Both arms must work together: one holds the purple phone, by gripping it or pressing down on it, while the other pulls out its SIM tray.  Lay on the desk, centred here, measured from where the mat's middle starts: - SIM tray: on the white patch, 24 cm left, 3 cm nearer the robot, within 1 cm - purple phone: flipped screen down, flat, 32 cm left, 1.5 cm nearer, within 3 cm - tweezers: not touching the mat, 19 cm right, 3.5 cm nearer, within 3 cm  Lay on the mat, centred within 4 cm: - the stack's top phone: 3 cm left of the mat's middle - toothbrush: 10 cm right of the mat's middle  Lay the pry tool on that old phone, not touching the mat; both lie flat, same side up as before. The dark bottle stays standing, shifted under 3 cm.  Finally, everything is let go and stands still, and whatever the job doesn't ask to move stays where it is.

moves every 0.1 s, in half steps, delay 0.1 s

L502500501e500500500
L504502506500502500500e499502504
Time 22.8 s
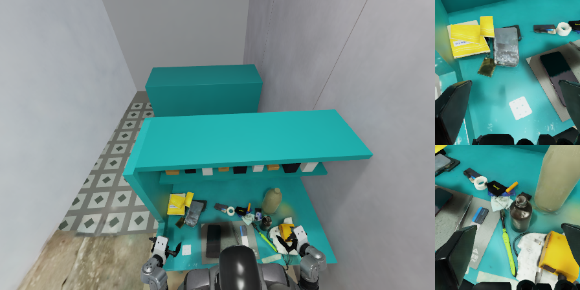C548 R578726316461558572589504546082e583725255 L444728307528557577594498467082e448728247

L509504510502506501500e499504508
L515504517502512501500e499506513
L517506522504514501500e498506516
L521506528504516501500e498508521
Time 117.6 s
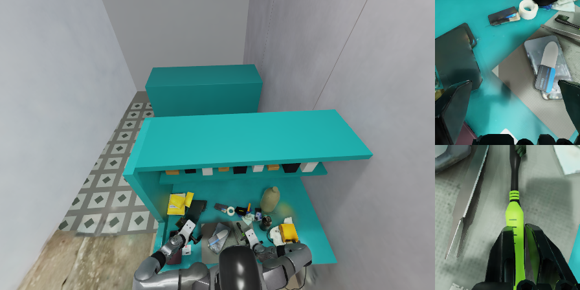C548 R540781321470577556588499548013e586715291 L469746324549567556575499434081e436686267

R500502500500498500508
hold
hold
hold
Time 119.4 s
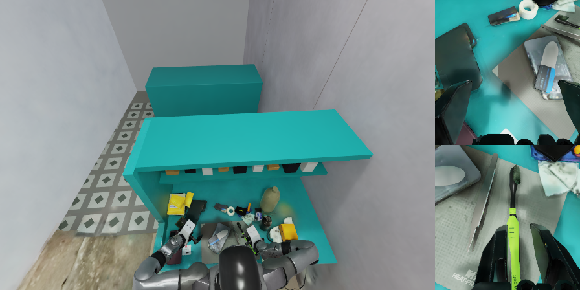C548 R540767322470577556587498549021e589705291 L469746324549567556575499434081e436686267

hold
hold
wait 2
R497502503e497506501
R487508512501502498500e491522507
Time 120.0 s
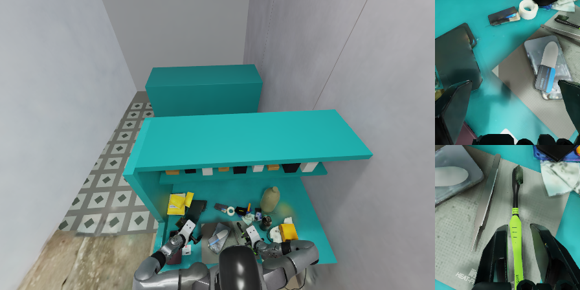C548 R540767321469577556587499549021e589705292 L469746324549567556575499434081e436686267

R472514521502504494500e480542513
R465520535504510491500e467560517
R465522544503516488500e460570514
R461518545499520491500e451574509
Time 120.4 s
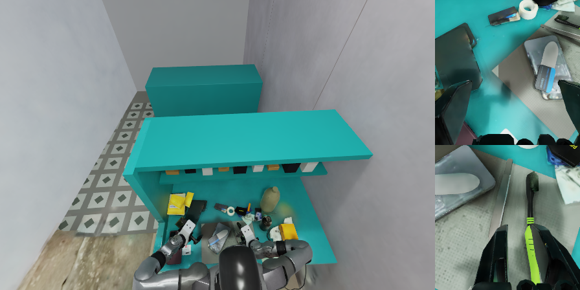C548 R532769323470577556588499548021e585713293 L469746324549567556575499434081e436686267

R469514541495524491500e450568502
R472510534491524494500e449560497
R485508528491522494500e457546494
R496506520493516495500e472528495
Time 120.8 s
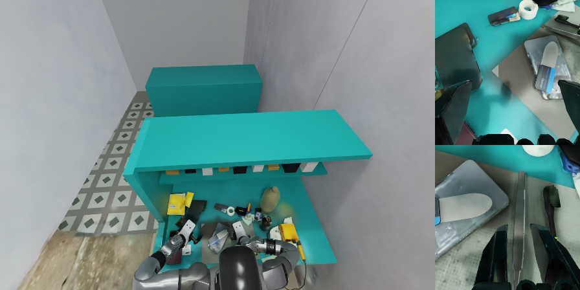C548 R524771327477580555592500538021e577725294 L469746324549567556575499434081e436686267

R505504515497510497500e487512499
R507502509499506497500
R506502507
R505504504
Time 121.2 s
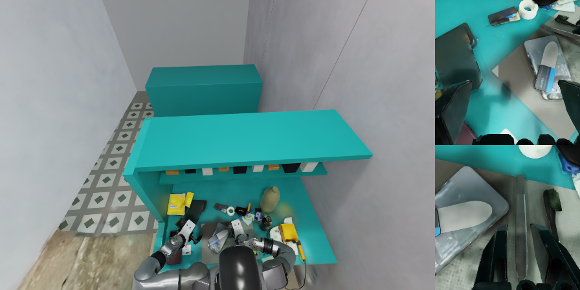C548 R523771329480582554594500534021e574728293 L469746324549567556575499434081e436686267

R504504506
R504504506
R502502505
hold
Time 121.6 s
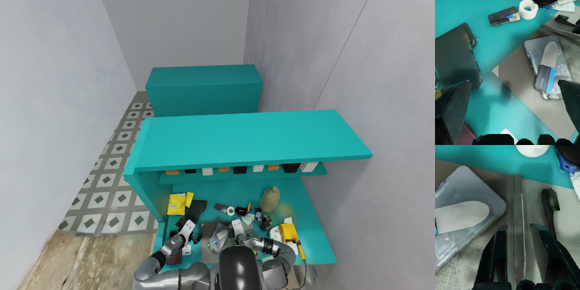C548 R524772329482582554594500533021e574728293 L469746324549567556575499434081e436686267

hold
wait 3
R501512498500500500507
R503524497500500500507
R504532495
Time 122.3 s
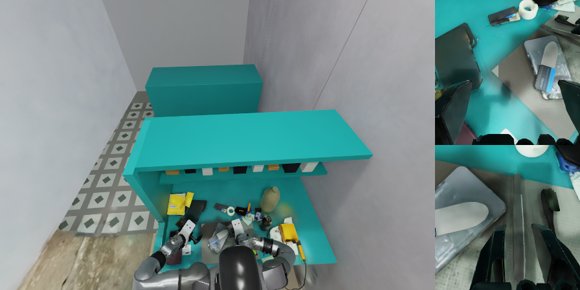C548 R524773329482582554595500532026e573728293 L469746324549567556575499434081e436686267

R503532497
R501530498
R503528499
R503526497
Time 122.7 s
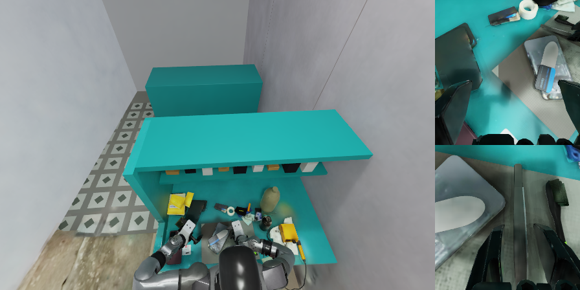C548 R524778329482582554595500532028e573729292 L469746324549567556575499434081e436686267

R503524497
R500516496
R501510496
R500504496
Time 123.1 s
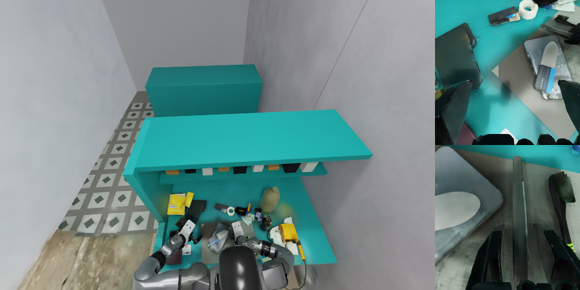C548 R524781329482582554595500532028e572730291 L469746324549567556575499434081e436686267

R501504496501498498473
R501504496501498498473
R501504496501498498486
R501502498501498498490
